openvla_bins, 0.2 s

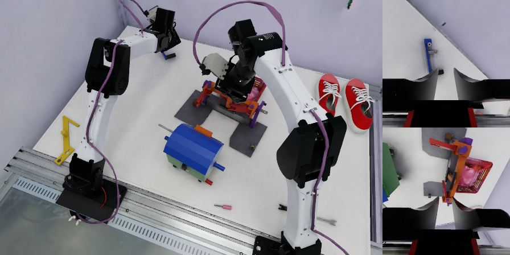R 142 -100 802, -22 26 94, 36 -87 32, 36. L -87 -358 1080, 0 -43 90, 89 -41 -20, 42. Camera 800, 1 -53 -85

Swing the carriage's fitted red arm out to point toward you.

128 128 128 127 127 128 103 123 132 123 127 102 132 122
